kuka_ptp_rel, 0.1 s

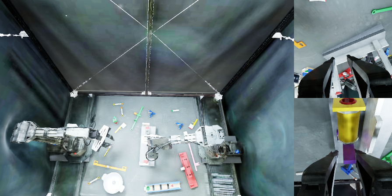R joints 1 20 6 -22 67 -76, 69 -46 74, 35 -3 -94, 6 100 -1, 22. L joints 2 -38 50 1 51 -151, 7 214 168, 2 -45 -89, 88 -41 22, 18. Camera -219 19 1244, 45 -2 -89, 1 -100 2

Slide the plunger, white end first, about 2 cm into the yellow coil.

R: PTP_REL {A1 0.38, A2 -0.86, A3 -0.93, A4 0.25, A5 1.84, A6 -0.04}
R: GRIP(20.8)
L: GRIP(18.4)
